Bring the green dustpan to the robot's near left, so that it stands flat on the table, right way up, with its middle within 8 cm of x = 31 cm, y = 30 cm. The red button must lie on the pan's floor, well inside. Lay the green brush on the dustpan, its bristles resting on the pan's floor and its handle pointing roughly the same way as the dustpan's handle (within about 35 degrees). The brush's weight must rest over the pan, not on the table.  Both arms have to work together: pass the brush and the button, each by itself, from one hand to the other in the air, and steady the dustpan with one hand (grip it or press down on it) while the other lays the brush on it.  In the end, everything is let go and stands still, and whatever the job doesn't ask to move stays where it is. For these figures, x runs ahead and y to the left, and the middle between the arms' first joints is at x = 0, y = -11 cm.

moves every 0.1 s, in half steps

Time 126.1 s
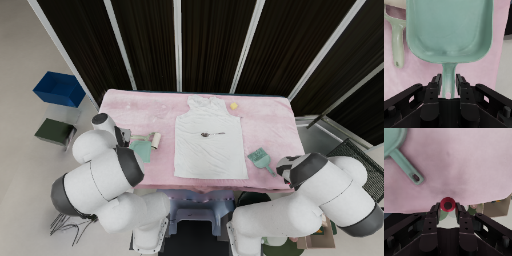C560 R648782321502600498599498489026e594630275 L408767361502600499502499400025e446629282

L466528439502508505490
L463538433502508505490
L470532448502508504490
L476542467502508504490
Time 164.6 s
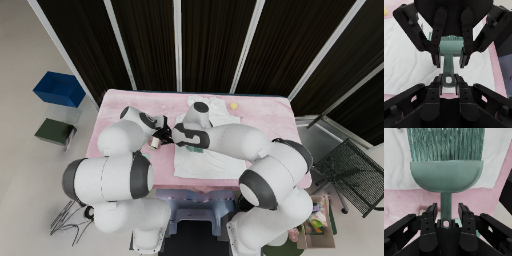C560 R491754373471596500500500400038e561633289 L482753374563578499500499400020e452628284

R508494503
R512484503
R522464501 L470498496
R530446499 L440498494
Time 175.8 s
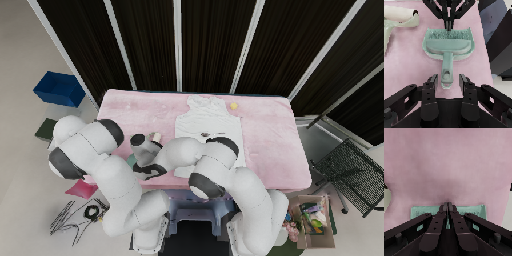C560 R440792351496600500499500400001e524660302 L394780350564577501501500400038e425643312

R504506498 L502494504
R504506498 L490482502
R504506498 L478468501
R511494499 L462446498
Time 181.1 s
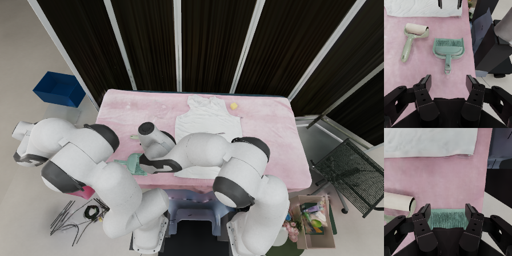C560 R456765351497600500499500400060e541641293 L376749351564577500501499400060e426638302

done
